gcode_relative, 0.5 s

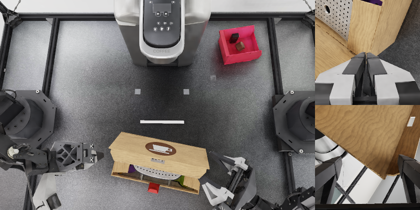R -144 -109 187, 62 78 5, -72 55 43, 66. L -122 170 163, 6 -64 -77, -7 76 -64, 0. Camera -165 1 815, 27 2 -96, 1 -100 -2

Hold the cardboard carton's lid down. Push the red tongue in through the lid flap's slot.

T1 G91 G1 X-61.6 Y-4.5 Z3.4 A1.5 B3.9 C-0.3 S0.0
